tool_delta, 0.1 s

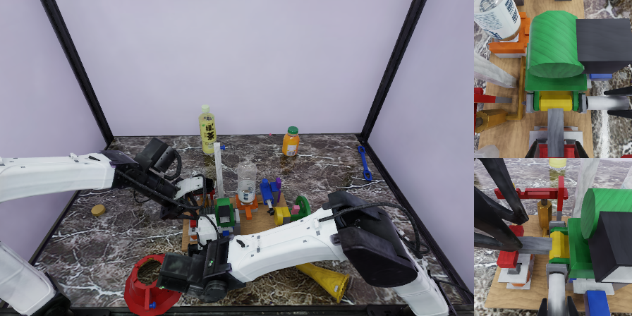R -74 573 352, -10 48 87, 99 -1 12, 14. L -123 548 412, 60 80 8, 12 0 -99, 29. Camera 653, -1 65 76, 100 1 0

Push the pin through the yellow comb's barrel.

R503500504500501501486 L500500500500500500501
